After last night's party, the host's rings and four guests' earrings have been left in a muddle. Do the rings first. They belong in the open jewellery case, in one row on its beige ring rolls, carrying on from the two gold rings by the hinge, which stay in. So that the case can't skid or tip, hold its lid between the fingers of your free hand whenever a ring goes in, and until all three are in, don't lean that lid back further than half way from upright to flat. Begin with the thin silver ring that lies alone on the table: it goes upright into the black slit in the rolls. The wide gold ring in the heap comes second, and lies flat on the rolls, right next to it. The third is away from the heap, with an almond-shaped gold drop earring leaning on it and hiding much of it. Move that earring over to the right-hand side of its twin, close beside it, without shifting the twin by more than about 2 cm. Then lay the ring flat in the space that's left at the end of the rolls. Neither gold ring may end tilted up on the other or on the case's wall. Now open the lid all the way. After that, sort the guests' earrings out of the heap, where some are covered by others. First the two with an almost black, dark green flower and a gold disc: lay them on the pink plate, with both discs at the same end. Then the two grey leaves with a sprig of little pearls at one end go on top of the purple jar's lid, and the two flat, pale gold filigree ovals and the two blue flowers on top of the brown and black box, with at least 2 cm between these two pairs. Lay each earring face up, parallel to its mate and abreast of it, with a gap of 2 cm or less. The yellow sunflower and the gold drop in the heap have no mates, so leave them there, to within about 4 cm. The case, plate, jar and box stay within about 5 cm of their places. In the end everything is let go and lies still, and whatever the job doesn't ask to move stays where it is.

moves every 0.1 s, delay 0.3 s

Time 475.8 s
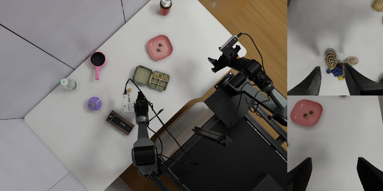C586 R586804318455578545572501569068 L500852254501600500486500599037

L498512500
L498511500
L498507500
L498504500
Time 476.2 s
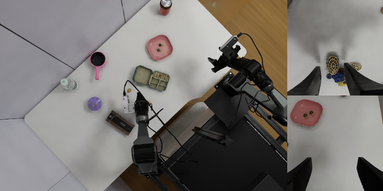C586 R586804318455578545572501569068 L500856254500600500481500598037

L498501500
hold
L498500500
hold
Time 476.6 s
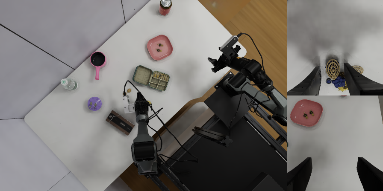C586 R586804318455578545572501569068 L500857254500600500481500598037

hold
L499500500500500500476
L499500500500500500476
L500500500500500500487
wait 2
